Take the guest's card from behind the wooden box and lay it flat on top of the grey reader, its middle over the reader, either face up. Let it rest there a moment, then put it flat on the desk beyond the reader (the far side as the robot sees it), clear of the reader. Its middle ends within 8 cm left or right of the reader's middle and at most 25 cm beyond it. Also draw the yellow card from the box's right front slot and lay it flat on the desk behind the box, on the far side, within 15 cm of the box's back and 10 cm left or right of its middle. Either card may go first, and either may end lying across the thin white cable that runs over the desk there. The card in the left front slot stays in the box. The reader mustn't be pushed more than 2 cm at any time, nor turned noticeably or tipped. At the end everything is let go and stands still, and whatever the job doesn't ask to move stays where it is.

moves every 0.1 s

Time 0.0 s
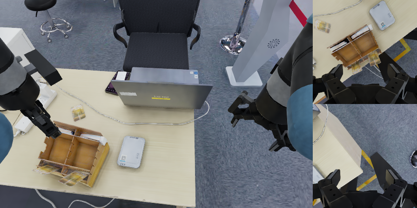C554 R560603301501600499573499431085 L435604312500600501571501429085

L496509510500512501500
L492517521499524503500
L488527531498536504500
L487530534498538505500
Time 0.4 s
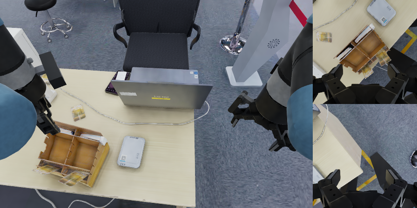C554 R560603301501600499573499431085 L433610319497600500546502411085

L486532535498540505494
L485532535498540505494
L485532534497541505493
L485532534498541505500
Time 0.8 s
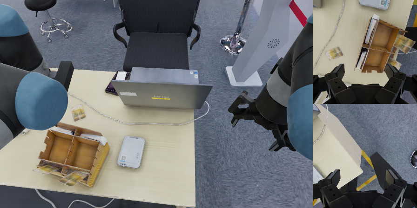C554 R560603301501600499573499431085 L428620332491600502497501400078

L486532534499541505500
L485532535501540504500
L485532535502540504500
L485533534502540504500
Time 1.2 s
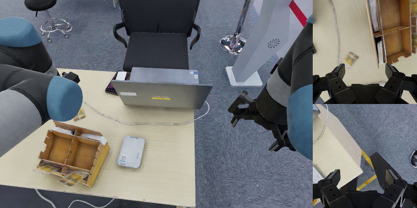C554 R560603301501600499573499431085 L423631346489599509449502414077

L486533533502541504494
L487533532502541504494
L487534531502537504493
L487536531501532503500
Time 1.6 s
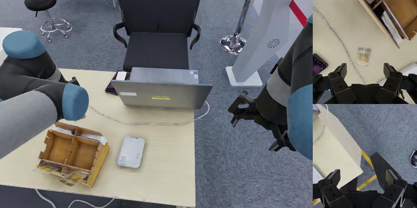C554 R560603301501600499573499431085 L419642358490598518414501448070

L486541532500518502500
L485545534500508501500
L487540529
L489532523
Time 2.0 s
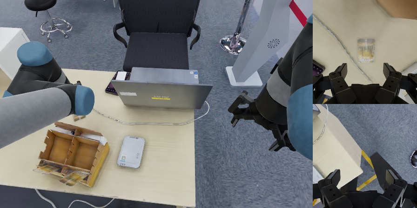C554 R560603301501600499573499431085 L415656370491598520409500459069

L494517511
L497508504
hold
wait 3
L500514503
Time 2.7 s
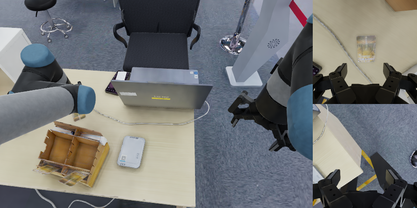C554 R560603301501600499573499431085 L414659372491598519409500459069

L499527507
L498539508499500500493
L497541505499500500493
L497535498500500500494
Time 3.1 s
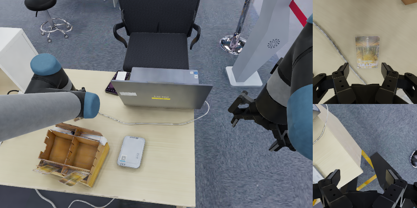C554 R560603301501600499573499431085 L413671374491598519409500459062

L497529492
L498519493
L498515497
L499508500
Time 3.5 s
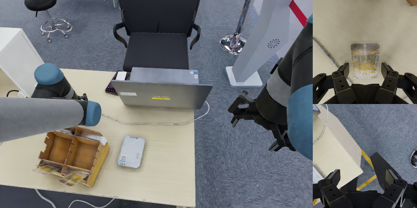C554 R560603301501600499573499431085 L412678373491598519409500459062

L500504500
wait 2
L500502500
L500503500
L500502500
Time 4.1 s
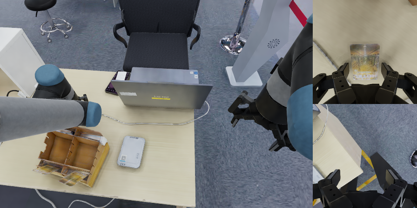C554 R560603301501600499573499431085 L412679373491598519409500459062

hold
L500501500500500500482
L500501500500500500482
L500501500500500500485
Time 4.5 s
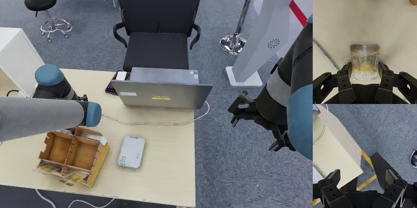C554 R560603301501600499573499431085 L412678373491598519409500459050

L500500500500500500494
L500500500500500500494
L500500500500500500494
L500498499
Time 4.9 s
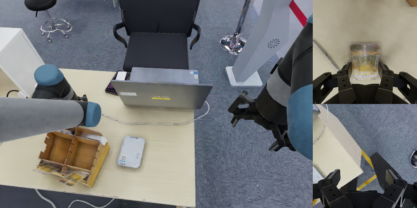C554 R560603301501600499573499431085 L412678372491598519409500459050

hold
L501488498
L502477496
L504459492
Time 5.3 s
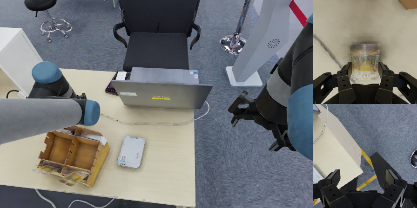C554 R560603301501600499573499431085 L412675372491598519409500459050

L505451491
L505447490
L505449491
L504459493
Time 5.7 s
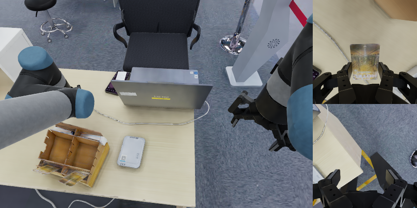C554 R560603301501600499573499431085 L414656368491598519409500459050

L504467495
L502483498
L501491500
L500497501
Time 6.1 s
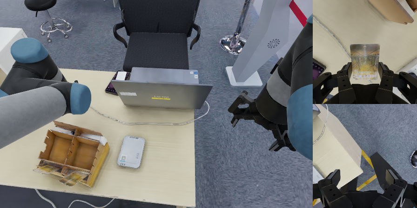C554 R560603301501600499573499431085 L415650367491598519409500459050

L500498501
hold
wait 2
L502485497
L503471494
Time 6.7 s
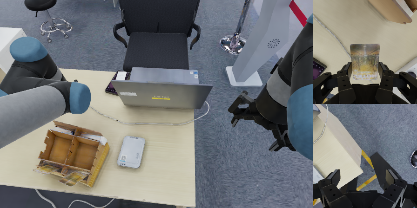C554 R560603301501600499573499431085 L415648366491598519409500459050

L510454483
L516449473
L528457456500505500490
L535470446500508500490
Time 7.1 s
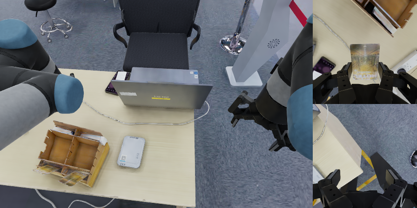C554 R560603301501600499573499431085 L421632355492598519408500461050

L545487441500511500490
L550494444500510500490
L559500454500508500490
L564500463500505500490
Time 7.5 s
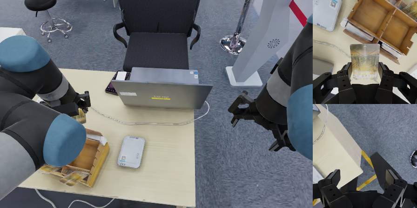C554 R560603301501600499573499431085 L440629336494598520404500472050

L570504475500504500490
L572508481499504500490
L566526485499504499490
L558540484500504499490
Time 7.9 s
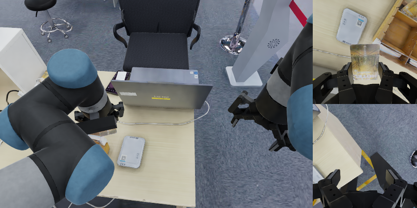C554 R560603301501600499573499431085 L465634329496598520403501477050

L541559484500504500490
L531566485500504500490
L519567487499503500490
L515561488500503500490
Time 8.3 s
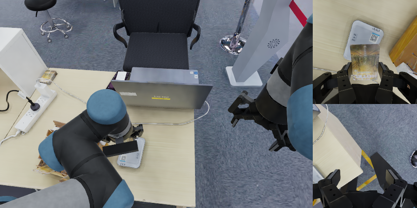C554 R560603301501600499573499431085 L476656325498598521402502481050

L509549492
L505541495
L501527498
L500520498
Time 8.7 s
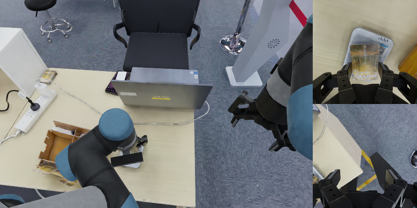C554 R560603301501600499573499431085 L478669323498598521402501483050

L499510499
L499506499
L499502499500500500516
L499501499500500500516
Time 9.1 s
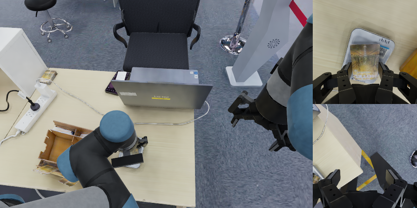C554 R560603301501600499573499431085 L478671323498598521402501483055

L499501499499500500516
L499501499499500500505
hold
hold
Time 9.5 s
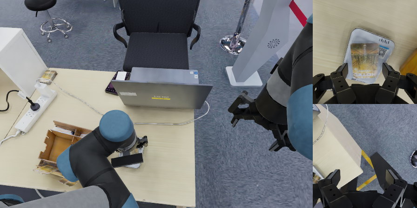C554 R560603301501600499573499431085 L478671323498598520402502483066

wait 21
L500501500500500500494
L501502500500500500494
L501503500500500500495
L501502500
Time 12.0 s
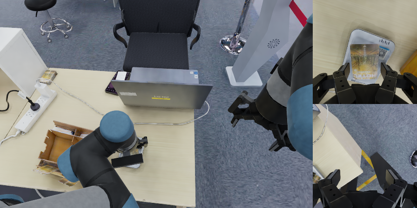C554 R560603301501600499573499431085 L478672323498598520402501483060

hold
hold
L501500500500500500484
L501500500500500500484
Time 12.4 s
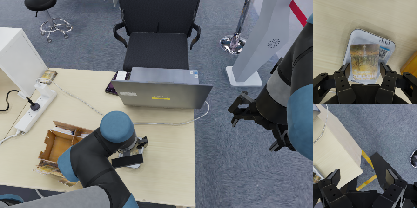C554 R560603301501600499573499431085 L478672323498598520402501483054

L501500500500500500487
L500498499500500500494
L501499500500500500494
L500498500500500500494
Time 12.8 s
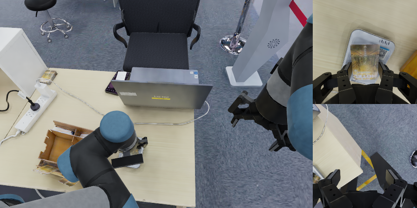C554 R560603301501600499573499431085 L478672323498598520402501483050

hold
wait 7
L501488504501501500490
L502476509
L508476530503507501490
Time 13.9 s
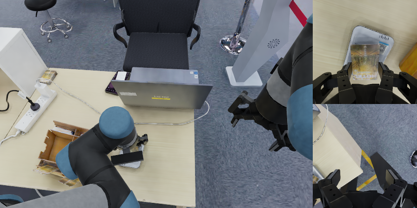C554 R560603301501600499573499431085 L478667325498598521401501484050

L513486548504512501490
L516498561506516502490
L516502561506516501490
L512515547505512501490
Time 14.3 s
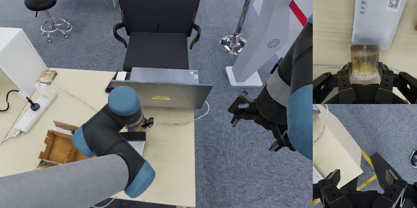C554 R560603301501600499573499431085 L484665345501596528400500502050

L508525534503507501490
L503529515
L501525508
L499519501
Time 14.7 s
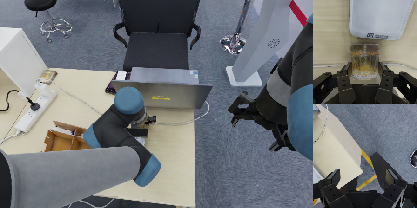C554 R560603301501600499573499431085 L486674351502595530400500506050

L499516501
L499510500
L499506499
L499502499499500500517
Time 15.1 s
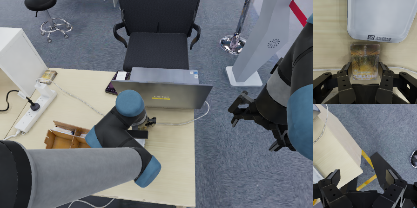C554 R560603301501600499573499431085 L486676351502595530400500506050

L499502499499500500517
L499501499500500500517
L499501499500500500505
hold
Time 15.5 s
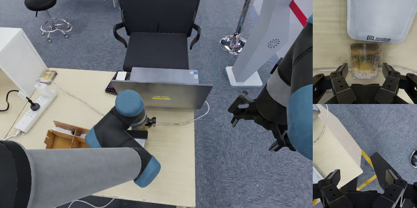C554 R560603301501600499573499431085 L486677351502596529400500506066

hold
hold
hold
L499489496
L499476492
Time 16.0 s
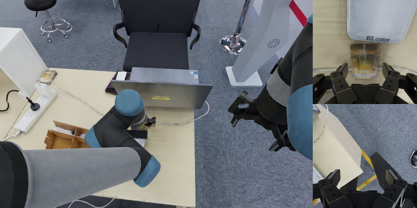C554 R560603301501600499573499431085 L485675351502596529400500506066

L496457485496502501500
L493448481492503501500
L487439476484506502500
L483438474479507502500
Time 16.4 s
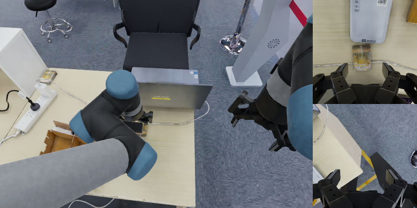C554 R560603301501600499573499431085 L483659345501598520400499510066

L471446467475509502500
L462456462475509502500
L452473457476508502500
L449482457478508503500
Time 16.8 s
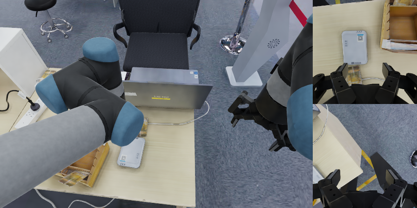C554 R560603301501600499573499431085 L470643332498599488402500521066

L445492456479507502505
L445493456479508502505
L444494456478507502506
L444495455478508503500
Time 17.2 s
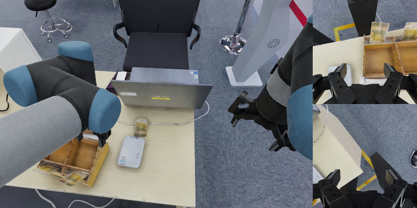C554 R560603301501600499573499431085 L450640315492592462405504529071

L451502458481507502500
L458509459483506502500
L473517468490503501500
L483519476495502501500
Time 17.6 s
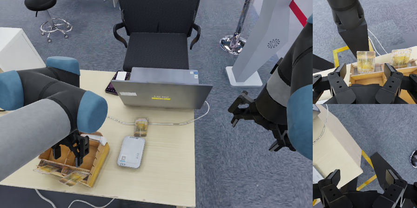C554 R560603301501600499573499431085 L434644300486582444407508535072

L494513488
L497505495
hold
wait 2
L498511494
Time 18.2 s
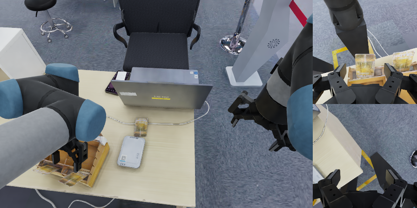C554 R560603301501600499573499431085 L433646298486582444407508536072

L497522487
L496527483500500500494
L497524485500501500494
L497520487500501500495
